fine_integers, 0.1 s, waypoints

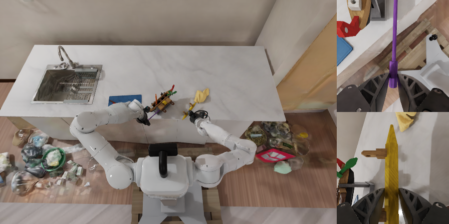R 529 -181 47, 78 37 -51, -30 -49 -82, 20. L 408 148 140, 14 -14 -98, -72 -70 0, 12. Camera -182 -29 1351, 48 1 -88, -2 -100 -2
52920,-18134,4743,-20411,8796,-8408,1970,40840,14774,13955,28100,-11863,2798,1175

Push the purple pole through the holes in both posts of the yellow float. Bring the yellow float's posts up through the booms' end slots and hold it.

52056,-13434,4475,-18680,8917,-8464,0,40569,13114,11557,28163,-11706,2744,0
